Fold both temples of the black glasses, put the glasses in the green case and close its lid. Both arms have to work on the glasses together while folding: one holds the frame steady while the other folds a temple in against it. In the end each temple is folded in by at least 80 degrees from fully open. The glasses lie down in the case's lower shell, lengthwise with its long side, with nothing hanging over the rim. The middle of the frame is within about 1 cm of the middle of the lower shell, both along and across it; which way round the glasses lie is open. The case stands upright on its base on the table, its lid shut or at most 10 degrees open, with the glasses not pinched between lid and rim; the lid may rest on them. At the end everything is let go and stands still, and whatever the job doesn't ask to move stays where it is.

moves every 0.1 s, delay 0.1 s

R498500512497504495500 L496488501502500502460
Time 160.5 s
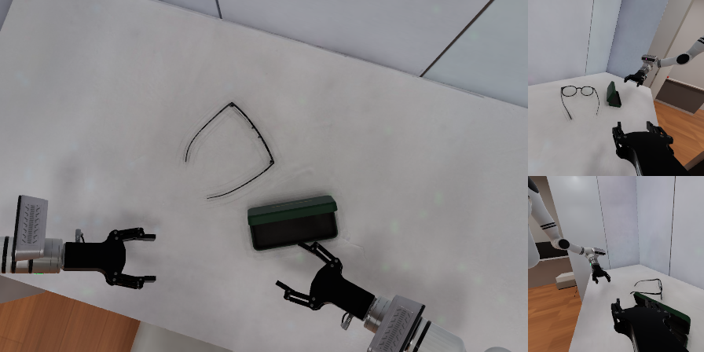C583 R505720239417532546551511585066e542671166 L447730241590542496508473404066e392672202

R496501524493509490500 L492476503504500504460
R492501527494510489500 L490474504505500505460
R493503526493510489500 L488477506505499506466
R494502527493510489500e489504495 L486481511505499505479
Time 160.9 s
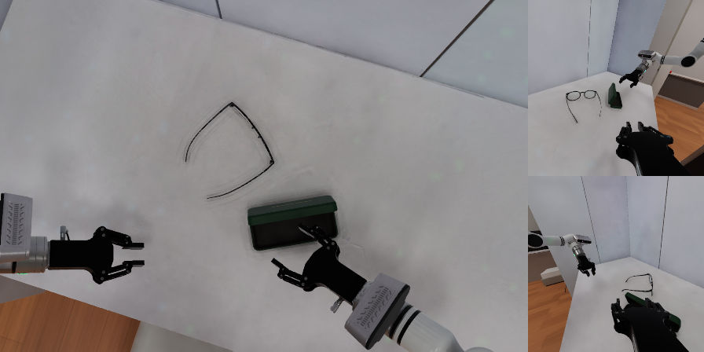C583 R505721248428547551563511577066e534674163 L443721243587549499510479403014e392673199

R494501527494510489500e495502498 L484486514505500505495e482495499
R497502526494509489500 L481488518506500507500e478492501
R497502526494509489500 L478489520507499507500
R493502531494509488500 L479490520507499507500
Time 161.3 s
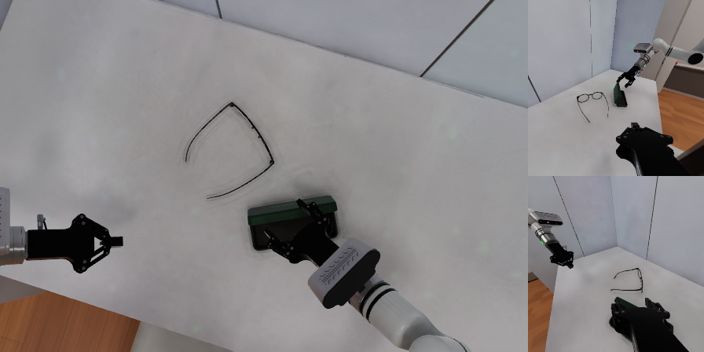C583 R503722259445563555575509565066e530675165 L437715249583556503512487402000e387672199

R492504534493510487500e500491527 L480490520506499507500
R492503533494508488500e505488529 L481490519505500507500
R498503529496506489500 L484492516505500506500
R499504523496505491500 L487493513504500504500e487492503
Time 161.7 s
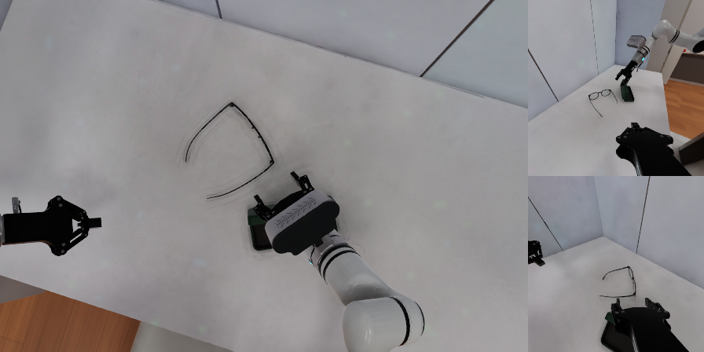C583 R501724272464576554585503552066e529672175 L429711257577563508513497401000e383669202

R495501513498502495500 L492496508502499502500e489494500
R496500510499502496500e510491513 L496499503
R498503510498503496500e513489515
R502501512499502496500
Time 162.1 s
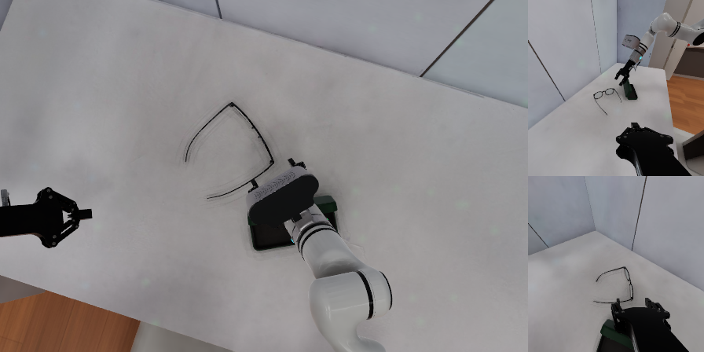C583 R499726277473581552588499547066e529668182 L427709259575565511514500401000e380667203

R501500511499502497500
R499501508499502497500
R499500507499502498500e508489512
R498501506499501498500e511488512
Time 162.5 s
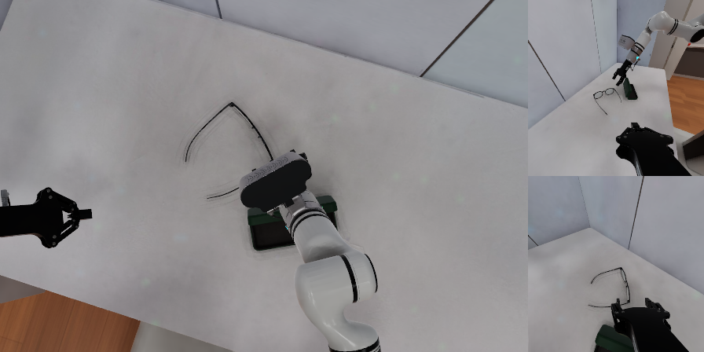C583 R499726281478583551590496544066e529664187 L427710259575565511514500401000e380667202

R502500507499501497500
R501500506 Le494497498
R499499504 Le494497498
R499500502e506494505 L497499501
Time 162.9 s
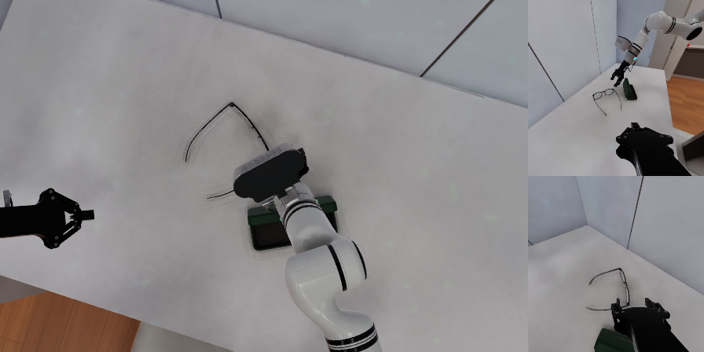C583 R499727283481584550590494543066e531661191 L427710259576564510514500401000e379667202

Re506494504
R502499501
hold
hold
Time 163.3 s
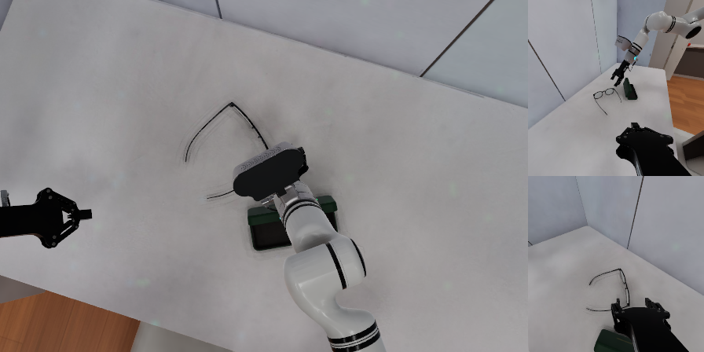C583 R499727284481584550590494543066e532660192 L427709259576565511514500401000e378667202

hold
hold
R498511505500500499460
R496520509500500499460
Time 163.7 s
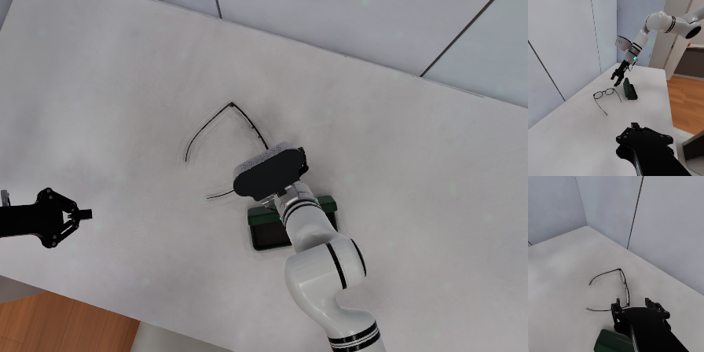C583 R499727284481584550590494543066e532660192 L427709259576565511514500401000e378667202

R495518507499500500471
R495513507500500501489
R496511507e498491509
R496510505e499491509
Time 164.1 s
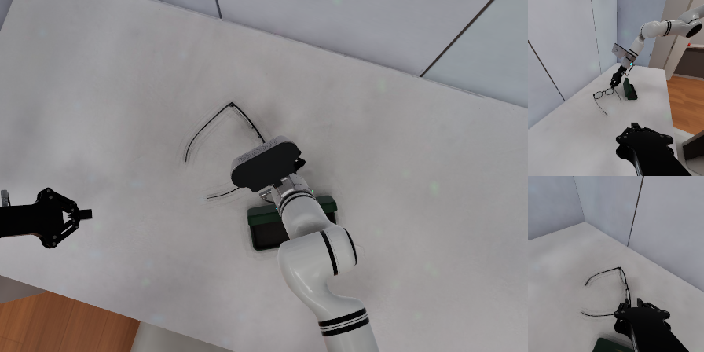C583 R498735287482585550590494543024e529658195 L427709259576565511514500401000e378667202

R500505506
R500504505
R498505503
R497505503
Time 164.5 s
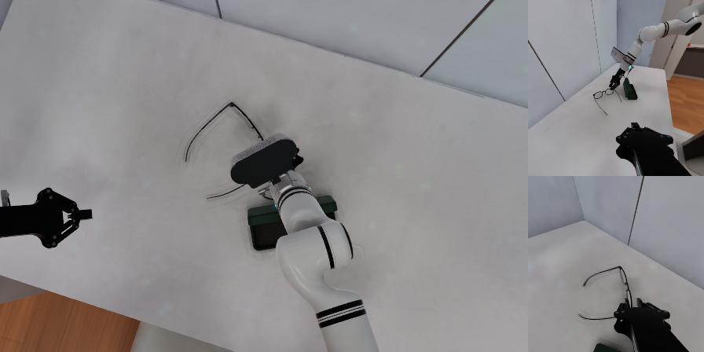C583 R498738288482585550590494543023e528656197 L427709259576565511514500401000e378667202

R497506503
R497506503
R497503502e498493506
R498500502e501494504
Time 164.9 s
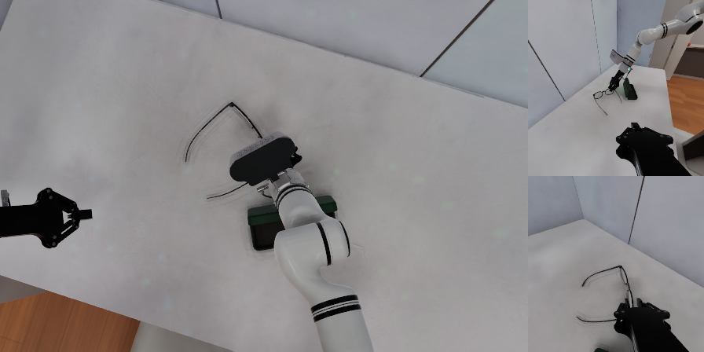C583 R497740289482585550590494543023e525654199 L427709259576565511514500401000e378667202

R501498503
hold
hold
hold
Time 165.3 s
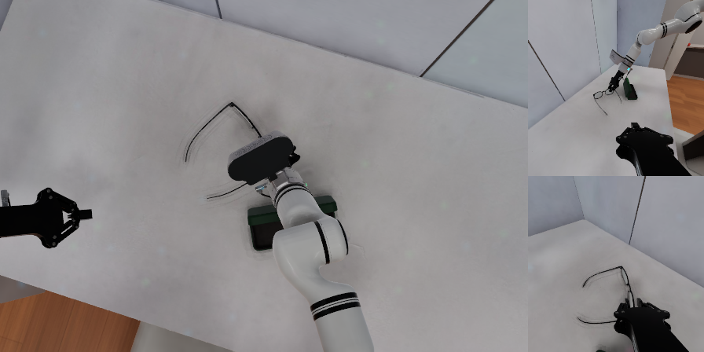C583 R496740290481585550590494543023e526653199 L427709259576565511514500401000e378667202

R500500500500500500477
R501500500500500500477
R501500500500500500490
hold
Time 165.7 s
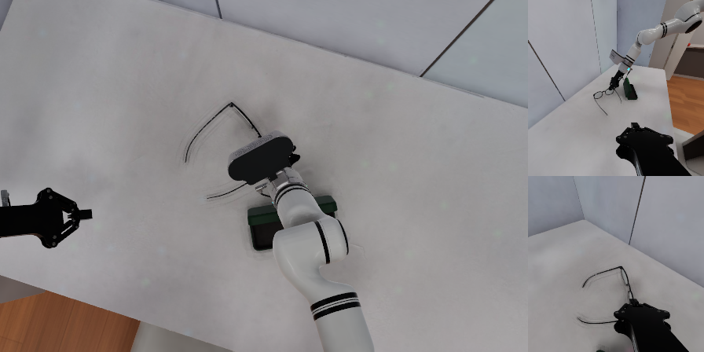C583 R496740290481584550590494543003e526653199 L427709259576565511514500401000e378667202

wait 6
R491495495500503501498
R483490490499505502498
R477492483499506501498
R476496478499509500498
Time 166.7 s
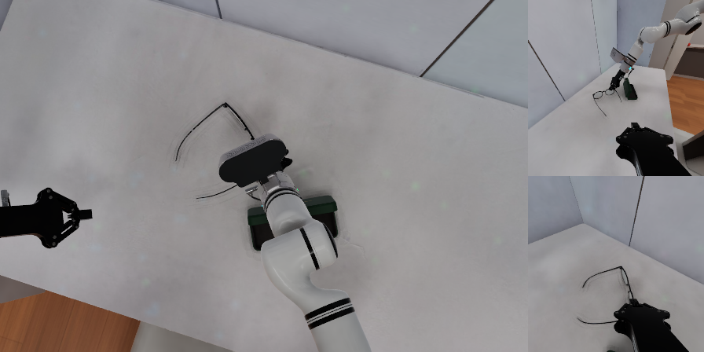C583 R492737288483584551593497537003e527655198 L427709259576565511514500401000e378667202

R480499482500506500498
R480499481500506500498e499503497
R479499476500509499498e496502498
R479497480500506499498
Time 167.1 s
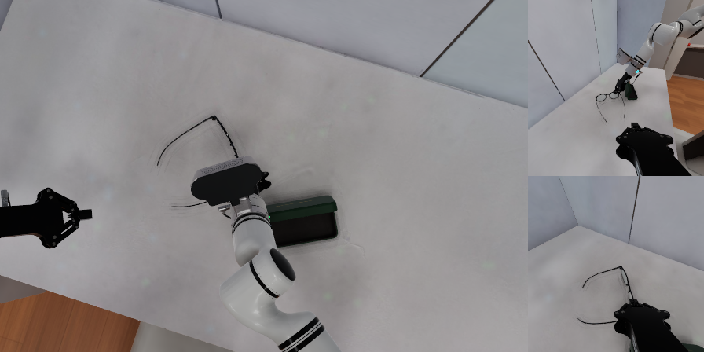C583 R484736280488585552597499525003e526659195 L427709259576565511514500401000e378667202

R482499477500506499498
R485502469500507499498
R485502473500504500498e498503497
R492502473500503500498e504501498
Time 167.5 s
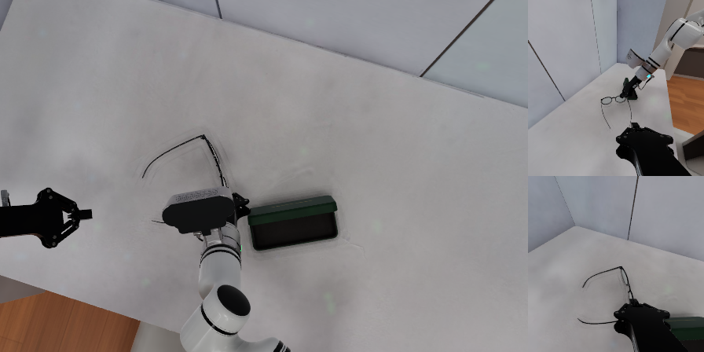C583 R476736268494585553599498514003e522662191 L427709259576565511514500401000e378667202

R499501473500503498498
R499503473500503498498
R498502483
R498503486e505495505
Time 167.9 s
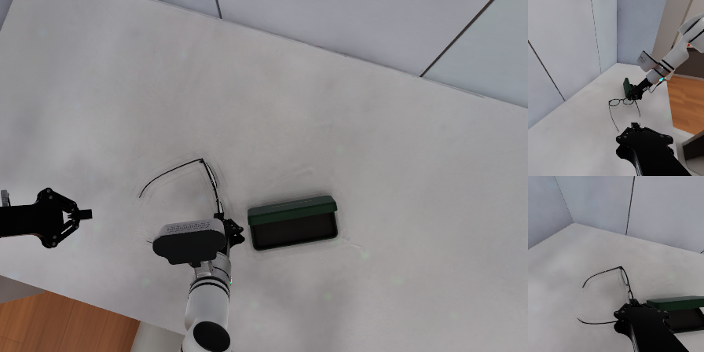C583 R475737258498585553600497509003e523664189 L427709259576565511514500401000e378667202

R500503486500502500498e506493508
R501501488
R500501490
R499502492501500499498
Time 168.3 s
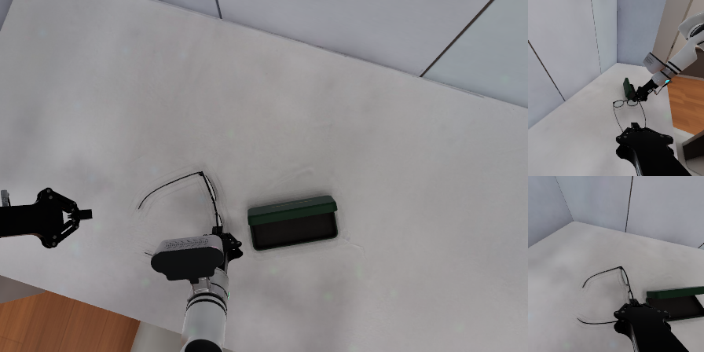C583 R474738252499585553600497507003e525663190 L427709259576565511514500401000e378667202

R500502493e500490511
R498502494e500487515
R500502498501499498498
R500504497
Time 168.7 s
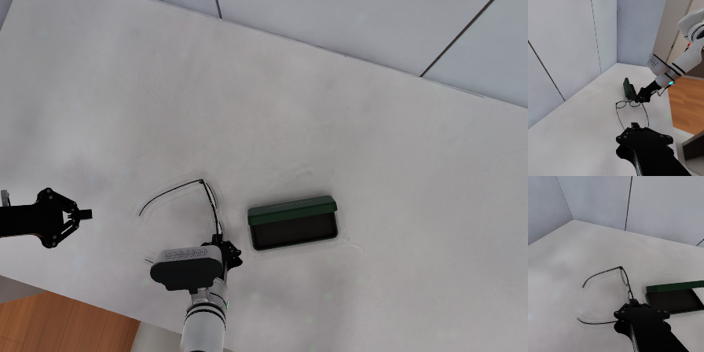C583 R474739249500585553600496507003e525661193 L427709259576565511514500401000e378667202

R498504496e496492509
R499502498e497491510
hold
hold
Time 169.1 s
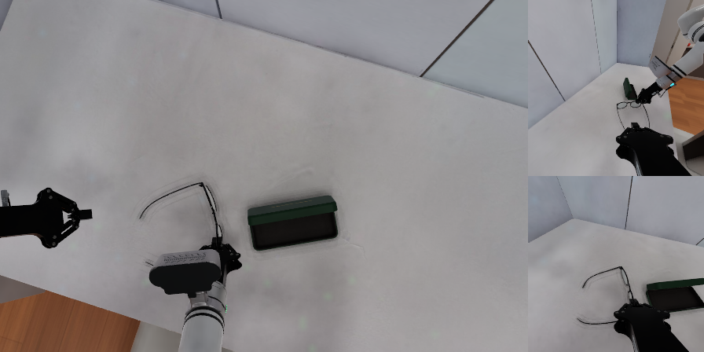C583 R474740248500584554600496507003e525659195 L427709259576565511514500401000e378667202

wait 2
R500500501500500499521
R500500501500500499521
R499500499500500500515
hold
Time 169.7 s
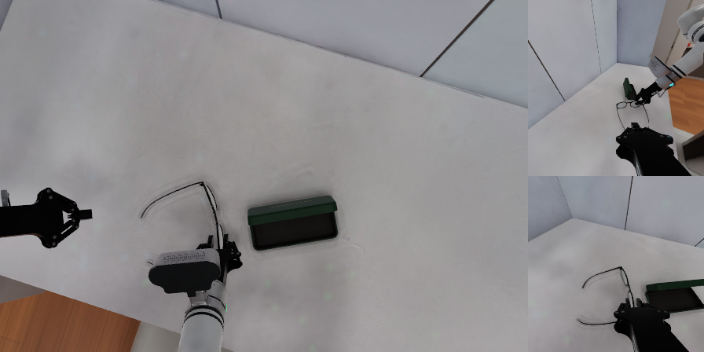C583 R474740249501584554600495507021e524658195 L427709259576565511514500401000e378667202

hold
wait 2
R499499507492497499500
R498499514485494497500
R499496514491497499500
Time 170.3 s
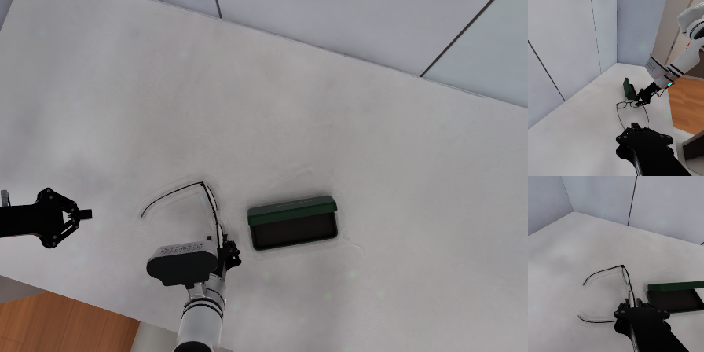C583 R474741250501589546599493511023e523656197 L427709259576565511514500401000e378667202

R497499509492498500500e492479516
R497502509490496499500e487476517
R498498515492497499500
R497499507496498500500
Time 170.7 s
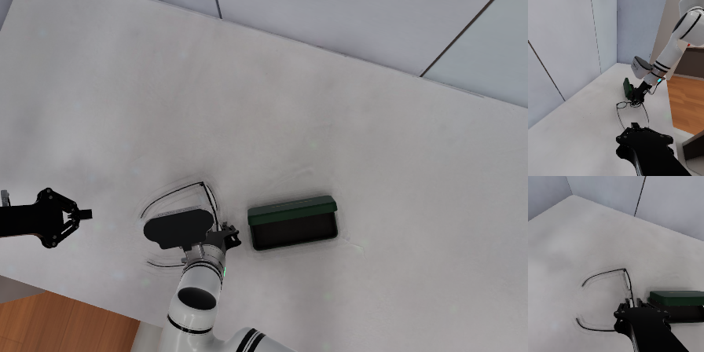C583 R474741254500594533598493517023e519648204 L427709259576565511514500401000e378667202

R497501504497499500500
R497503504495498499500
R497502506495498500500e484488506
R495502504495498500500e484488505
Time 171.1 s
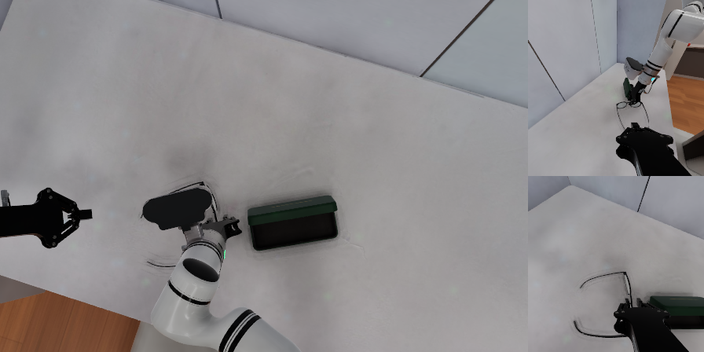C583 R474742257501596527598493520023e514645205 L427709259576565511514500401000e378667202

R497501507496499499500
R496501505497499500500
R495500500
R497500499
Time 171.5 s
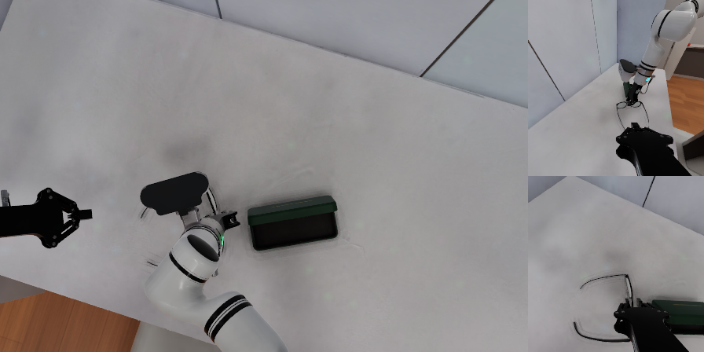C583 R473742259501598522597494523023e508642206 L427709259576565511514500401000e378667202

hold
hold
hold
R499500500500500500477
R499500500500500500477
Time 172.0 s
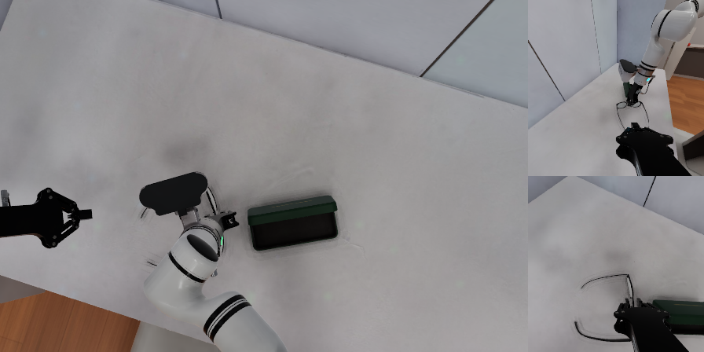C583 R473742259501598522597494523017e507642206 L427709259576565511514500401000e378667202

R500499500500500500489
hold
hold
hold
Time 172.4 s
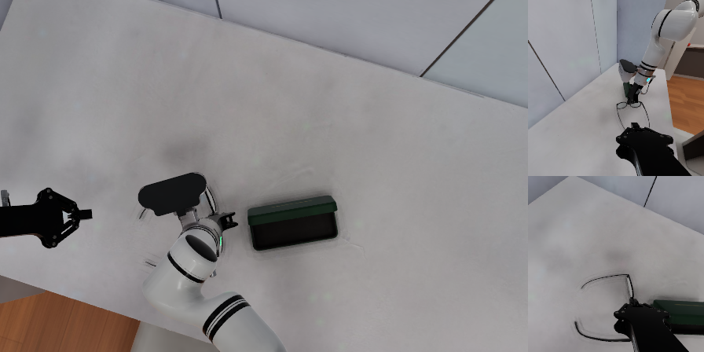C583 R472742259501598522597494523003e508642206 L427709259576565511514500401000e379667202

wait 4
R500492500 L512503509
R500484500500501501498 L524505518
R502481502 L530504520
R504481502500501501498 L529504520
R504480501499502502498 L529505520
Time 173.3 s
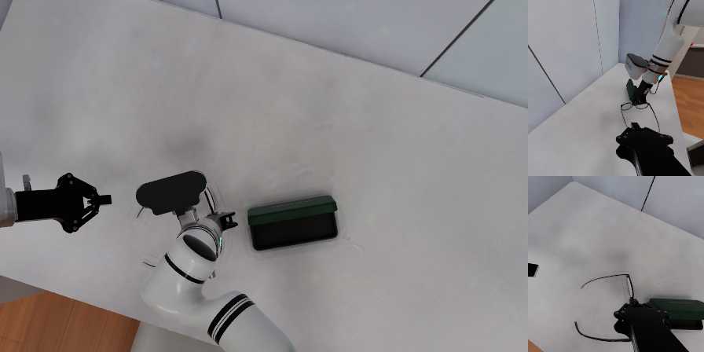C583 R473737259500598522597495522003e511640208 L434711265575565511515500401000e382667206

R504481501499502502498 L528504519
R503488502 L518503511
R502490501500502502498e510489504 L515502509
R502488500500503503498e513488505 L514503509
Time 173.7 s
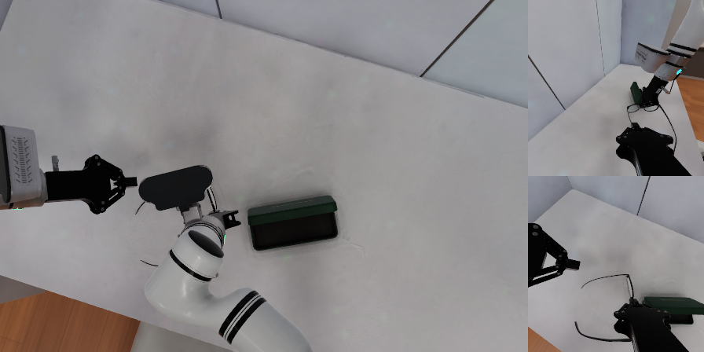C583 R474730259499598521598497520003e515636209 L444712272576565511514500401000e387666212

R504486503500502502498 L515502509
R504489502500502502498 L512502507
R502492500 L510502505
R503494500 L508501504
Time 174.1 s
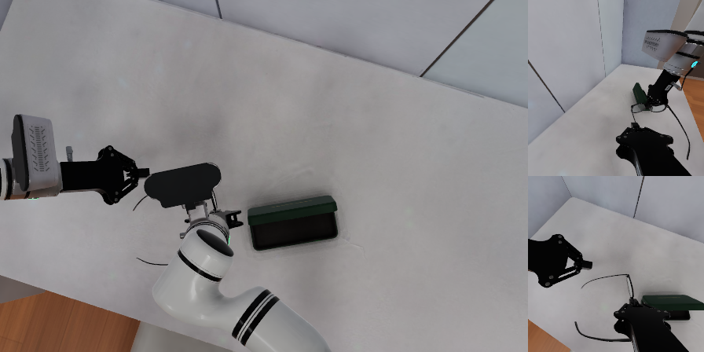C583 R475725259496598521599501516003e520633211 L449714276575565511514500401000e390666215

R502495500500501501498 L507501503
R501496500 L506501503
R501496500499501501498 L506502502
R501496500 L506502502
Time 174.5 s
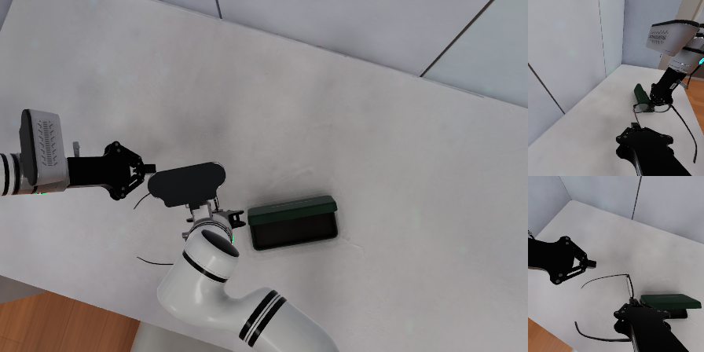C583 R476723259495598521599502515003e522632211 L451714278575565511515500401000e391665217

R501496501500501501498 L506501502
R500497500 L504501501
L502500500
hold
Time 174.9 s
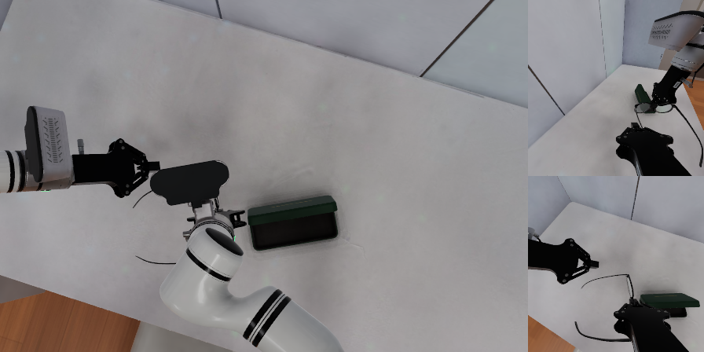C583 R476722259494598520599503514003e522631211 L452714279575565511514500401000e392665218

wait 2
L510512499
L518523499500501501500
L520520491
L517512487
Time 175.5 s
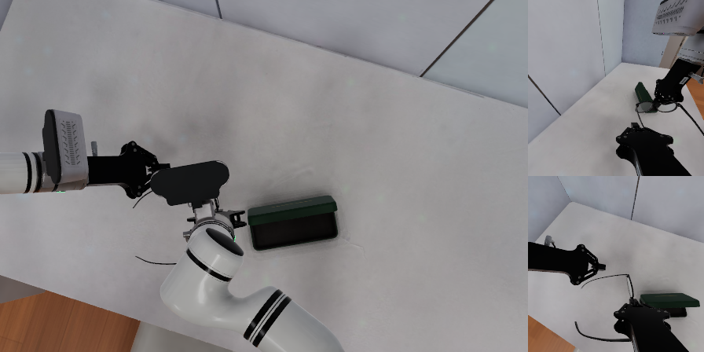C583 R476722259494598520599503514003e523631211 L456719278575565511514500401000e394666218

L513507480
L511503475
L511502474
L511503475e498508480
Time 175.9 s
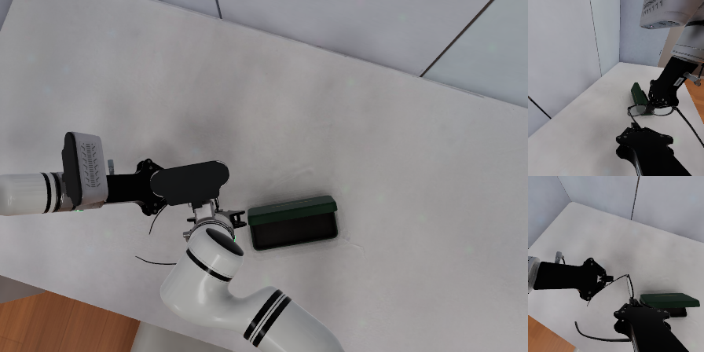C583 R476722259494598520599503514003e523631211 L462722270575565511514501401000e397671209

L514502478e497506482
L514501481
L514501485
L513502487
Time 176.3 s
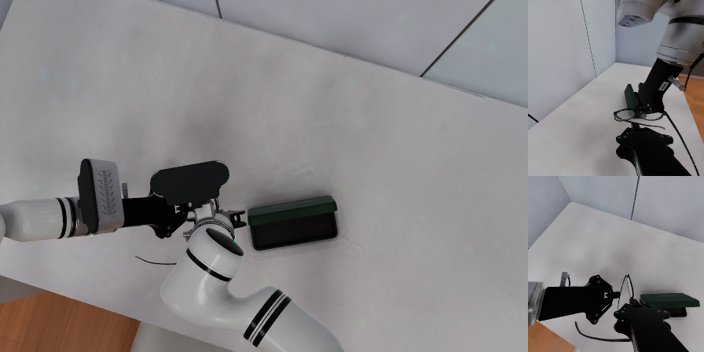C583 R476722259494598520599503514003e523631211 L468722262575565510513501401000e397674202

L511501493e492499497
L509501496e487497501
hold
L498500501
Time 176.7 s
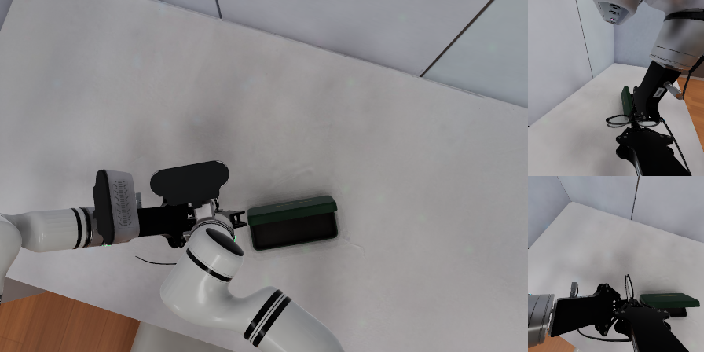C583 R476722259494598520599503514003e523631211 L472723259575565510513500401000e396674200

L488485494
L477470488
L479477479
L487489470e481499476
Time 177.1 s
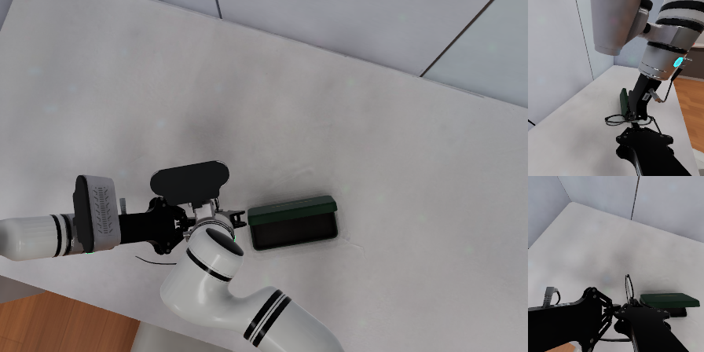C583 R476722259494598520599503514003e523631211 L467715255575565511513501401000e392674197

L493494468e482498475
L493498470
L495501467
L498501464
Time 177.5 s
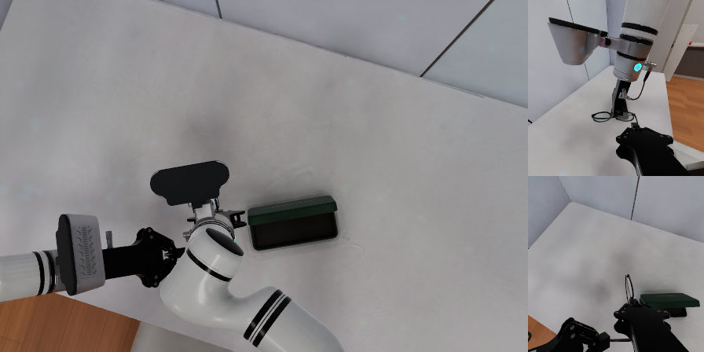C583 R476722259494598520599503514003e523631211 L464712242575565510513501401000e387673186

L500513479e491495478
L501526493e490495490
L498523511
L501513521
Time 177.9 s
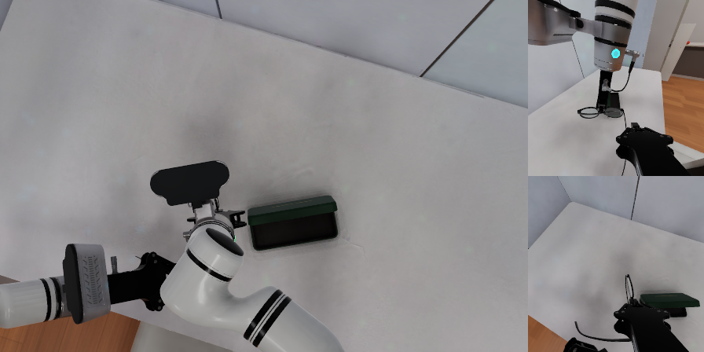C583 R476722259494598520599503514003e523631211 L465719235575565510513500401000e385673179

L504504529
L504500530e493496534
L506498528e493495533
L504500524
